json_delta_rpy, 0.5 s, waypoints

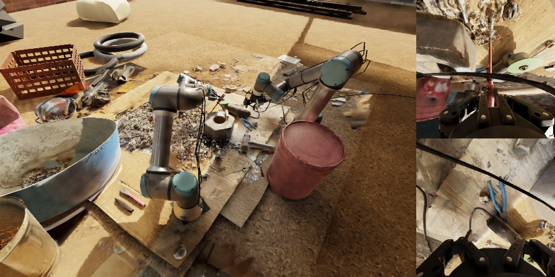R 376 -313 113, 32 -16 -93, 42 91 -1, 88. L 529 -135 166, -56 -69 -47, 77 -63 0, 20. Camera -548 702 1042, 60 -41 -68, -56 -83 0

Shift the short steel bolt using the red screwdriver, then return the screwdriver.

{"right": {"position": {"x": -0.3, "y": -0.4, "z": -0.5}, "rotation": {"roll": 0.4, "pitch": 0.3, "yaw": 0.6}}, "left": {"position": {"x": 7.0, "y": -0.4, "z": -13.0}, "rotation": {"roll": 1.1, "pitch": -0.3, "yaw": 0.0}, "grip": 0.00}}
